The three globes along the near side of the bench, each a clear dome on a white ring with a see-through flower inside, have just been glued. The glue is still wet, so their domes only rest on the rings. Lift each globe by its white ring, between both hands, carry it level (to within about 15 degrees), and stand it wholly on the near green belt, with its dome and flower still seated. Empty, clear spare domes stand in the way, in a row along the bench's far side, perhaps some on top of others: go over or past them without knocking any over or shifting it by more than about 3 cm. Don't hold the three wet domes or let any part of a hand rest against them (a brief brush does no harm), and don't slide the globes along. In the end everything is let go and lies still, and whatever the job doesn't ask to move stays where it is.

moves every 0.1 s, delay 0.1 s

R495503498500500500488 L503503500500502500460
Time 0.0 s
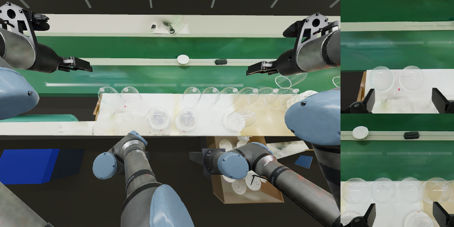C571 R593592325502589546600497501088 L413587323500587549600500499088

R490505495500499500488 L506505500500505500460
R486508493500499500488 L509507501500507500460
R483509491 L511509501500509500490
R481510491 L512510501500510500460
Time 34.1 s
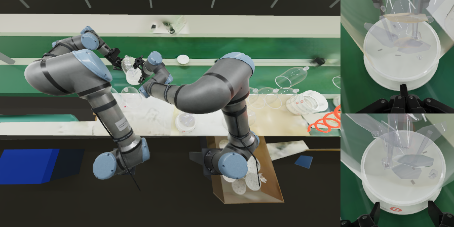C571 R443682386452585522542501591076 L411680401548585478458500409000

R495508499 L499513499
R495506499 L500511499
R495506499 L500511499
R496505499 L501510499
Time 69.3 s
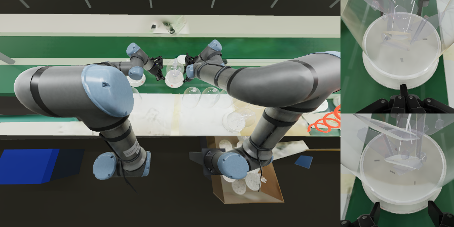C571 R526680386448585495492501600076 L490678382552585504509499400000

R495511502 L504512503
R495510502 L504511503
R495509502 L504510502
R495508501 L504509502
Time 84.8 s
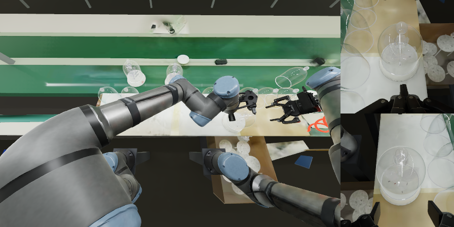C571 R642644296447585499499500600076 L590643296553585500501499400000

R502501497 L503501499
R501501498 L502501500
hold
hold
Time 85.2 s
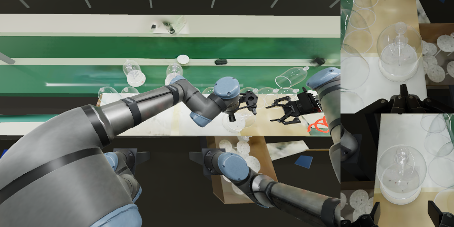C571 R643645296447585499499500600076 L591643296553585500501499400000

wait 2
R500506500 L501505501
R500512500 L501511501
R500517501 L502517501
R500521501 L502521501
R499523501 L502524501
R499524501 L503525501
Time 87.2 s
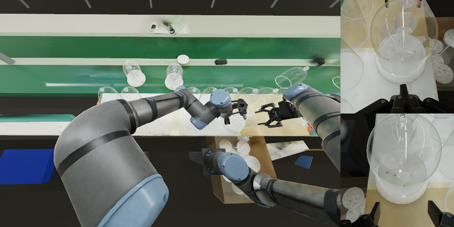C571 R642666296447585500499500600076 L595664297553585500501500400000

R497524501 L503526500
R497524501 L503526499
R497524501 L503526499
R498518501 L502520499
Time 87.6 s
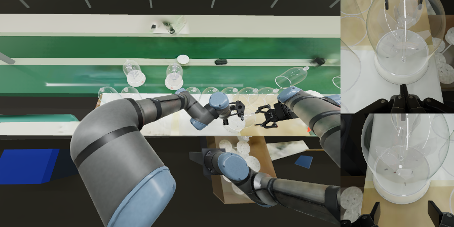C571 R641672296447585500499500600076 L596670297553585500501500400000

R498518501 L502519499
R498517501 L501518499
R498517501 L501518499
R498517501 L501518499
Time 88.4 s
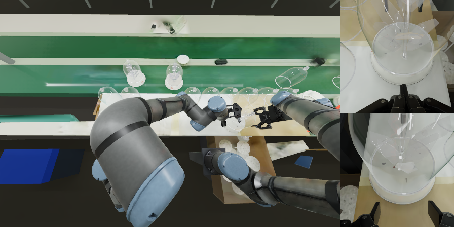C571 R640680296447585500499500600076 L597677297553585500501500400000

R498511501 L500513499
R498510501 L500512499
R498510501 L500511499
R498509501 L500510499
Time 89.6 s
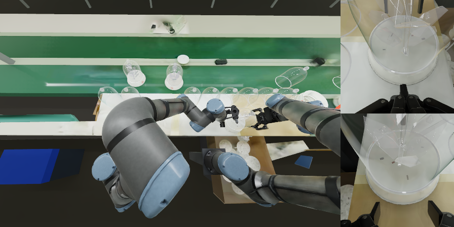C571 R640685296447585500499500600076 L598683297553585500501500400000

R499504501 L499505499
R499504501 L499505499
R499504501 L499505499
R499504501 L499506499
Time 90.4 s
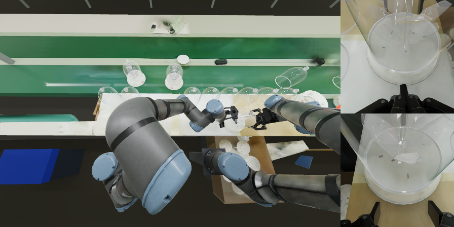C571 R640687296447585500499500600076 L598685297553585500501500400000

R499503501 L499504499
R499502501 L499503499
L499502499
hold
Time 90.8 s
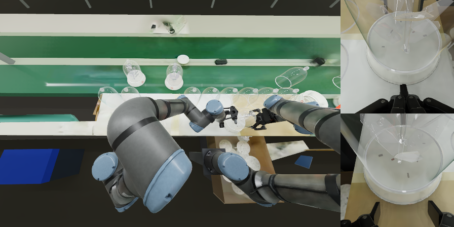C571 R640688296447585500499500600076 L598686297553585500501499400000

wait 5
R499500500 L501500500
R498501500 L502501500
R496501500 L502501499
R496502500 L503502499
R496502500 L503501499
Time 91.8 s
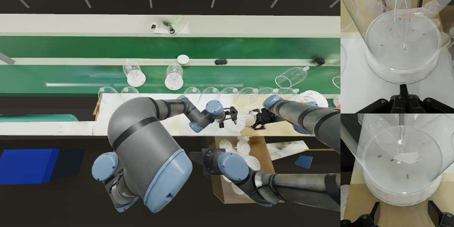C571 R639689296447585499499500600076 L598687296553585500501499400000

R496501500 L503501500
R496500500 L503500500
R496500500 L504500500
R496499500 L504500501
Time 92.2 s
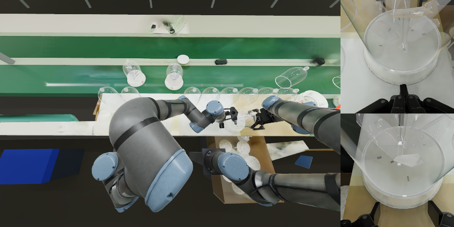C571 R638689296447585499499500600076 L598687296552585499501499400000

R497499500 L504499501
R497499501 L504499501
R497498501 L504498501
R497498501 L504498501
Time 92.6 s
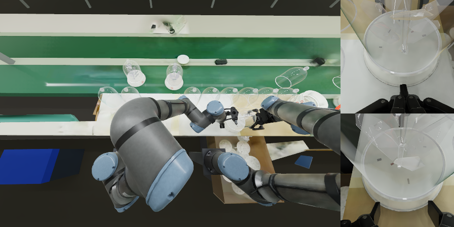C571 R637689296447585499499500600076 L599687296553585500501499400000

R497497500 L504498501
R497497500 L504497501
R498497500 L503497501
R499498500 L503498501
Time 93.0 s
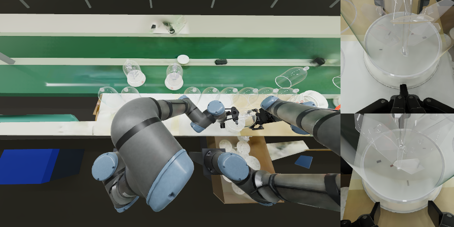C571 R636689296447585499499500600076 L600687296552585500501499400000

R499498500 L502498501
L502498501
L502498501
L502498501
L502498501
L502498501
L502498500
R498498499 L503497500
R498498500 L503497500
R498498500 L503496500
R498497500 L503496500
R498497499 L503495500
R498496499 L503493500
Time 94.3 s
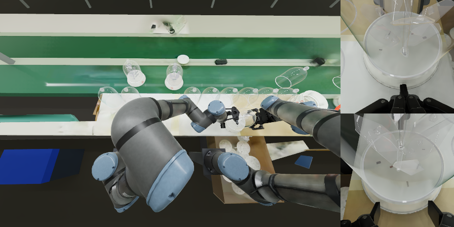C571 R636688297447585500500500600076 L600687296552585500501499400000

R498495499 L503492500
R498492499 L503489500
R498490500 L503486500
R498486500 L504482501
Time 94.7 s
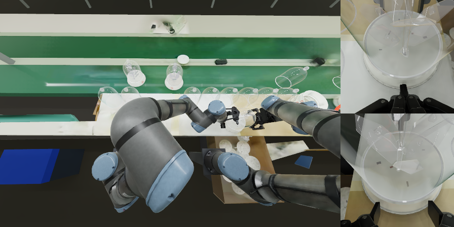C571 R636687296447585500500500600076 L600686296552586499501499400000

R498484500 L504479501
R498486500 L504481501
R498490500 L504485501
R498494500 L504488501
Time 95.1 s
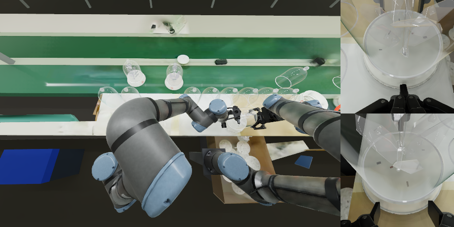C571 R636684297447585500500500600076 L600683296552586499501499400000

R498496500 L503491501
R498498500 L503492500
R498498500 L503493500
R498499500 L504493500
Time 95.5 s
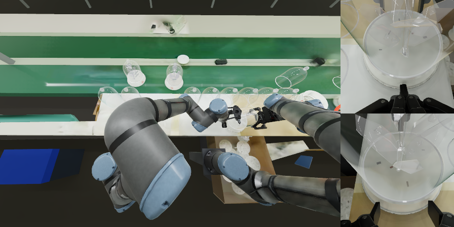C571 R636683297447585500500500600076 L600682296552586499501499400000

R498499499 L503494500
R498499499 L503494500
R498497499 L504491500
R498496499 L504489501
R498492499 L504484500
R498488500 L504480501
R498482500 L504474501
R498478500 L504469501
R498470500 L504462501
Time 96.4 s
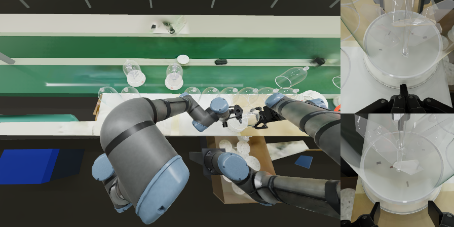C571 R636680297447585500500500600076 L600679296551586499501499400000

R498464501 L503457502
R497459502 L503452503
R496455504 L502448505
R495452506 L501446507
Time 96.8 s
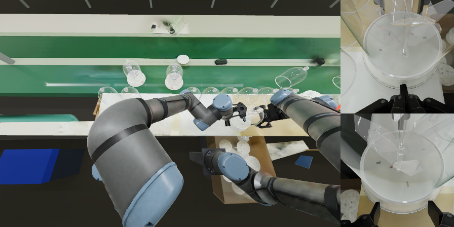C571 R636671297447585500499500600076 L600670296551586499501499400000

R494451508 L500445509
R493451511 L499445512
R493451513 L498446514
R491452516 L497447517
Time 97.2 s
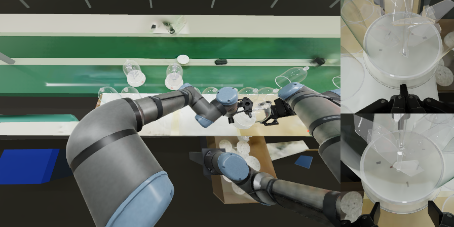C571 R635660299447585500500500600076 L599658299551586499501499400000

R491453519 L496448519
R489455522 L495450522
R488457525 L494452524
R487460527500499500500 L494455526501499498500
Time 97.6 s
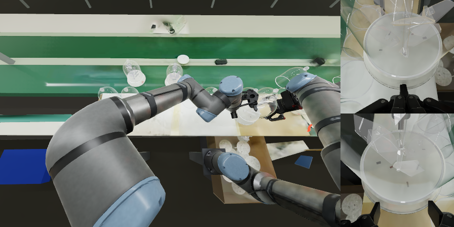C571 R633649304447585500500500600076 L597648303552586499501499400000

R487463529 L493458527
R488469527500498501500 L494464525
R488474525 L495469523501498498500
R489479523500498501500 L495474521
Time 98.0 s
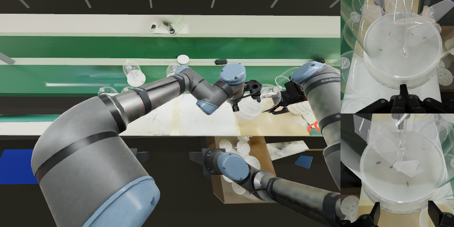C571 R631641311448585499498500600076 L595639310552586500502499400000

R489483522 L496478519
R489486521500497501500 L496480518501498499500
R490487520 L496481518
R490488521500497501500 L496483518
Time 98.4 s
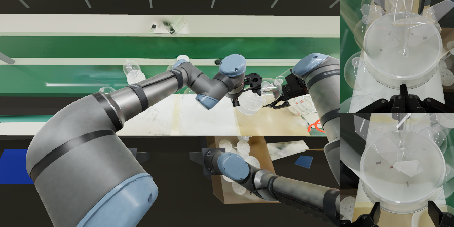C571 R629637316448585498497500600076 L593636314552586501504499400000

R489489521 L496483519501498499500
R489489521499497501500 L496484519
R489490521 L496485519501498498500
R489491522 L496486519501498498500
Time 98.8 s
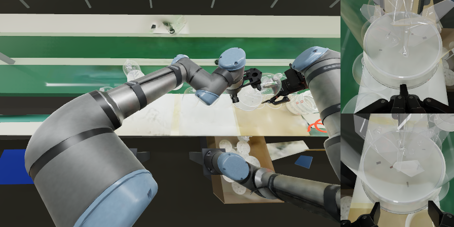C571 R628635321448585497495500600076 L592633319551586502506499400000

R489492522500497501500 L496486519501498498500
R489493522500497501500 L496487520500498498500
R489493522500497501500 L496487519500498499500
R489494522500497501500 L496488520500498499500
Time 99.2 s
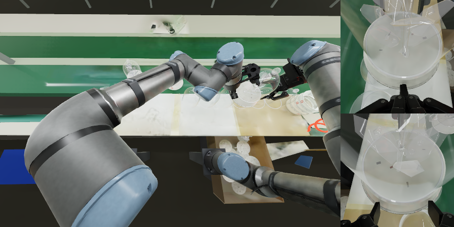C571 R626633326448585496493500600076 L590631323552585503508499400000

R489495522500497501500 L495490520501497499500
R488495523500497501500 L495492520501497499500
R488496523499497501500 L495493520501497499500
R488497523499497501500 L495494520501497499500
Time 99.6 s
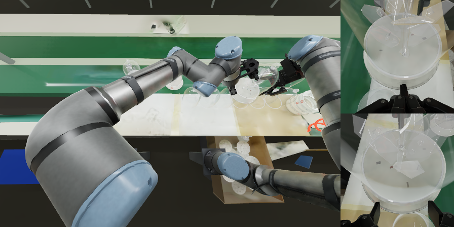C571 R624632332448585495490500600076 L588630328552586505510499401000

R488497523499497501500 L496495520
R488498523500497501500 L496495520500498499500
R488498523500497501500 L496496520500498499500
R488499523500497501500 L496496520500498499500
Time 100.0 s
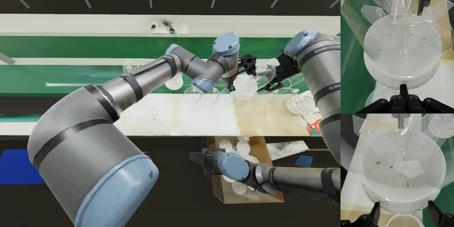C571 R622632337448585494488500599076 L586629333551586506513499401000

R488500523500497501500 L496497521501498498500
R488500523500497501500 L496497521501498498500
R488500523500497501500 L496498521501498498500
R488501523500497501500 L496498521501497498500
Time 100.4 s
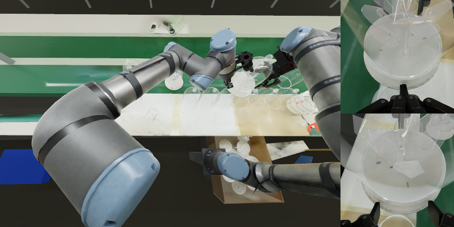C571 R620632343449585493486500599076 L585630337551586507515499401000

R488502523500497501500 L496498521
R488502523499497501500 L496499521
R488503523499497501500 L496499521501498499500
R488503523499497501500 L496500521501498499500
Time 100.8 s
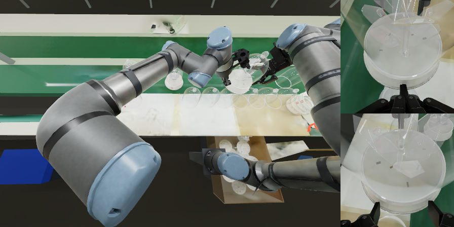C571 R618632348449585491483500599076 L583630342551585508517499401000

R488504522499497501500 L496501520501498499500
R488505522500497501500 L496501520501498499500
R488505522500497501500 L496502520501498499500
R488506522500497501500 L496502520501498499500
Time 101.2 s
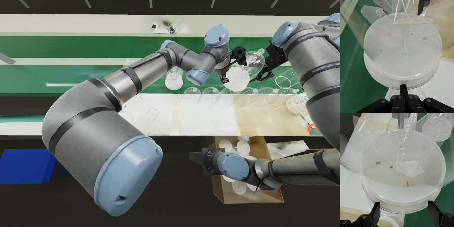C571 R616634354449585490481500598076 L581632347551586509519499402000

R488506522 L496503521501498499500
R488507522 L496503521501498499500
R489507522500498501500 L497503521501498499500
R489507522500498501500 L497504521
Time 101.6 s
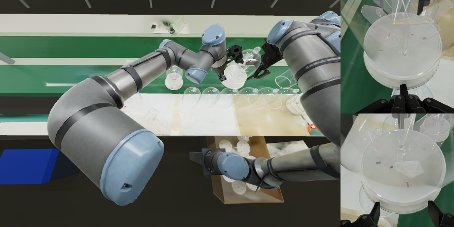C571 R615635359449585489480500598076 L579633351551586510521499402000

R489508522500497501500 L497504520501498499500
R488508522500497501500 L496505520
R488509521499497501500 L496505520501498498500
R488509521 L496506520
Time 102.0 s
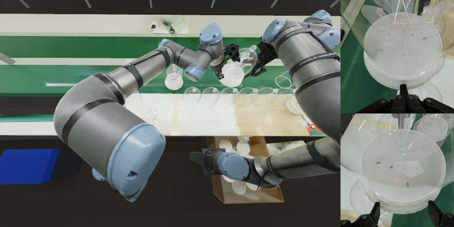C571 R613638364449585488478500597076 L578635356550586511523499403000

R488510520 L497507520501498498500
R489511520500498501500 L497508520
R489511520 L497508520
R489512520 L497508519
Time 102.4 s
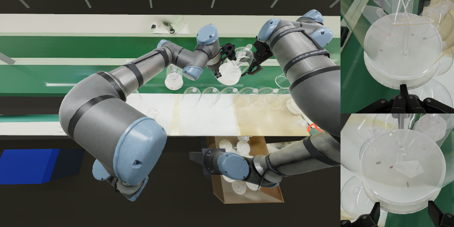C571 R611640369450585487476500597076 L576638360551585512525499403000

R489512519 L497509519501499499500
R489513519500498501500 L497509519
R489513519 L497510519
R489514518 L497510519
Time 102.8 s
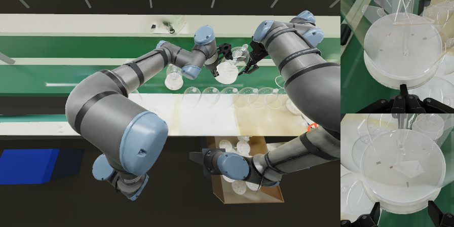C571 R609643374450585487475500597076 L575641365550585513525499403000

R489515518 L497511518
R489515517 L497512518
R489516517 L498512518501499499500
R490516516 L498513517
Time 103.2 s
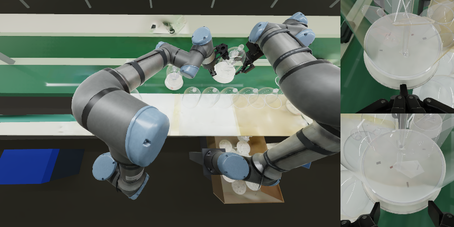C571 R608647378450585487475500597076 L573645369550586513526499403000

R490517516 L498514517
R490518515 L498514517
R490518515 L498514516
R490519514 L498515516
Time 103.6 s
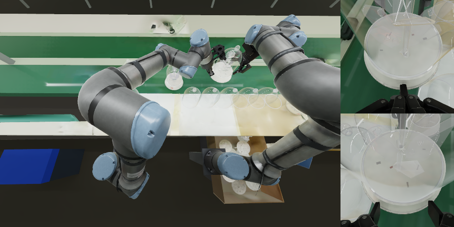C571 R607651382450585487475500597076 L572650372550586513527499404000

R491519513 L499516515
R491520513 L499516514
R491520512 L499516514
R491520511 L499517512
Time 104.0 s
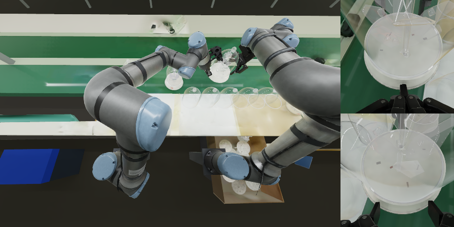C571 R605656385450585487475500597076 L571654376550586513527499404000

R492521510 L500518511
R492522509 L500518511
R492522508 L501519510
R492523507 L501519508
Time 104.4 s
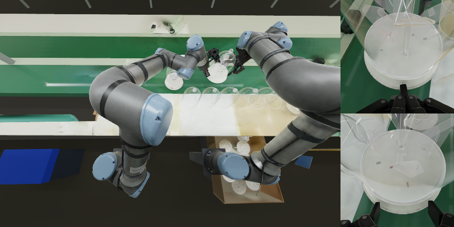C571 R605661388450585487475500597076 L570659378550586514527499404000

R493524505 L501520507
R493524505 L501521506
R493524504 L502521505
R494524503 L502521504
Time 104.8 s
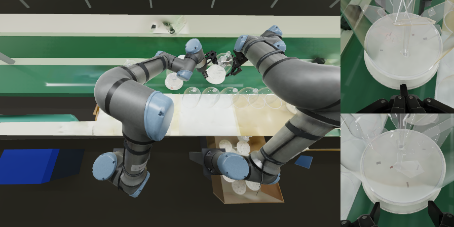C571 R604667389450585487475500597076 L569665380550586514527499404000

R494525501 L502521503
R494525500 L503521502
R494525500 L503521501
R495524500 L503521501
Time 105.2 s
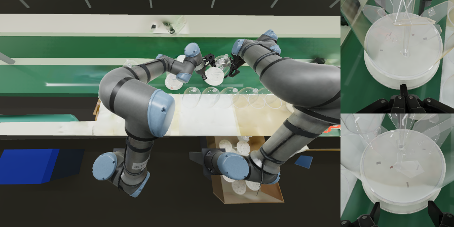C571 R604673390450586487475500597076 L569671380550586514527499404000

R495523499 L503519501
R495521499 L503518501
R495520499 L503516501
R495518499 L503514501
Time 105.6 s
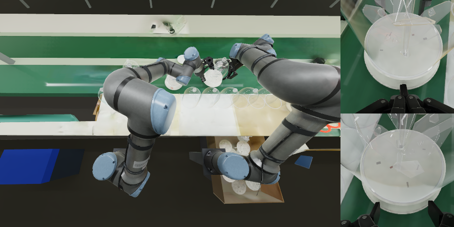C571 R604678390450585487475500597076 L569676380550586514527499404000

R495515499 L503512501
R495514499 L503510500
R495513499 L503509500
R495512499 L503508500
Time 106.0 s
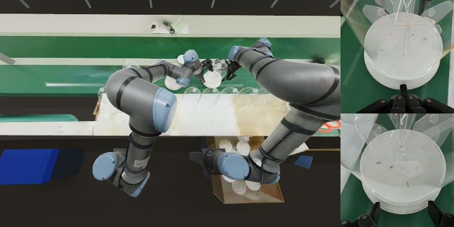C571 R604682390450585487475500597076 L569680380550586514527499404000

R495511499 L503507501
R495510499 L503506501
R495509499 L503506501
R495508499 L503505501
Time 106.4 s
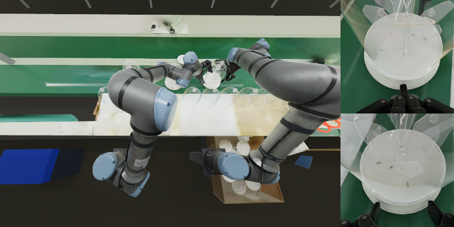C571 R604684390450585487475500597076 L569682380550586514527499404000

R495507499 L503504501
R495507499 L503503500
R495506499 L503503500
R495506499 L503502500
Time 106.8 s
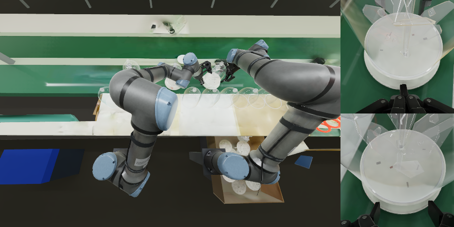C571 R604686390450585487475500597076 L569684381550586514527499404000

R495505499 L503502500
R495505499 L503501501
R495505499 L503501501
R495504499 L503501501
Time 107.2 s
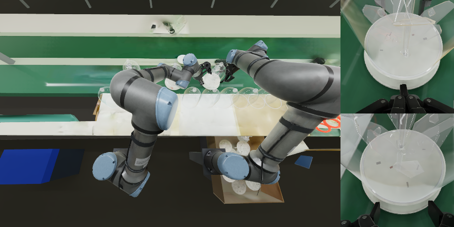C571 R604687390450585487475500597076 L569685380550586514527499404000

R495504499 L503501500
R496504499 L503501500
R496504499 L503501500
R496504499 L502500500
